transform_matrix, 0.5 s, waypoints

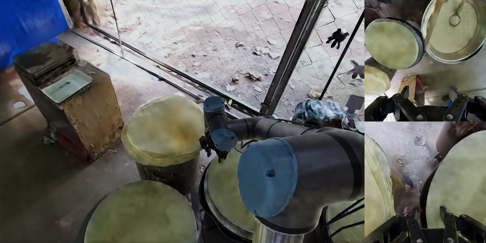R 526 -378 23, -13 -4 -99, -94 -31 14, 53. L 386 294 426, 49 0 -87, 1 100 1, 88. Camera 160 58 895, 54 -38 -75, -58 -82 0
right matrix: 0.315 -0.940 -0.131 0.526 -0.949 -0.312 -0.044 -0.378 0.000 0.139 -0.990 0.023; gripper: 0.053
left matrix: -0.870 0.006 0.493 0.386 0.010 1.000 0.004 0.294 -0.493 0.009 -0.870 0.426; gripper: 0.088

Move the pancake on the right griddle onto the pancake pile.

right matrix: 0.315 -0.940 -0.131 0.526 -0.949 -0.313 -0.042 -0.378 -0.001 0.138 -0.990 0.028; gripper: 0.052
